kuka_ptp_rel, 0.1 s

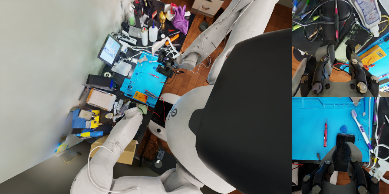R joints -104 21 52 -140 15 34 -17, 263 -331 117, 58 5 -81, 9 -100 0, 17. L joints -21 -73 50 -113 -137 23 40, 306 124 83, 13 7 -99, 71 -70 5, 22. Camera 236 33 895, 5 -10 -99, -90 -44 0

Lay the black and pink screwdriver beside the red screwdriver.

R: GRIP(17.2)
L: PTP_REL {A1 0.87, A2 -0.33, A3 0.26, A4 0.34, A5 0.52, A6 -0.58, A7 0.06}
L: GRIP(21.9)
